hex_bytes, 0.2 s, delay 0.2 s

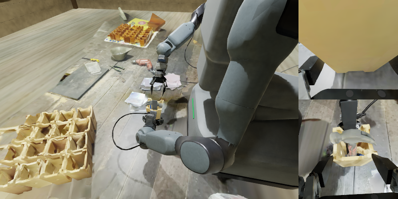R 52 614 673, -16 72 -68, -98 0 22, 72. L 35 766 608, 17 51 84, 98 1 -21, 96. Camera 809, 0 70 71, 100 0 0

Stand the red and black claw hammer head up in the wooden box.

7FB8027FD8008008003EF8128077737FD80C803000
